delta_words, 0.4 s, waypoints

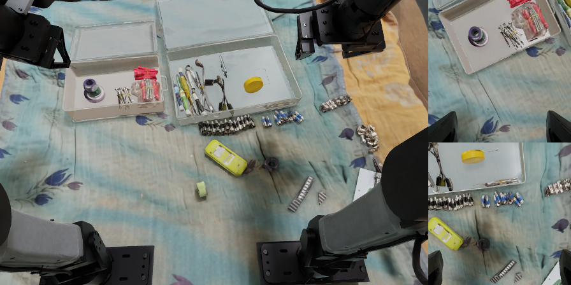R 206 353 397, -7 95 32, 99 4 9, 90. L -286 341 365, 4 91 40, 97 6 -24, 69. Camera 638, 1 87 50, 100 -2 0

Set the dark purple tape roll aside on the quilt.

R left 67 down 120 away 107 tipnear 14 ccw 7 tipright 3 close 1 L left 24 down 85 away 71 tipnear 5 cw 29 tipleft 6 close 1
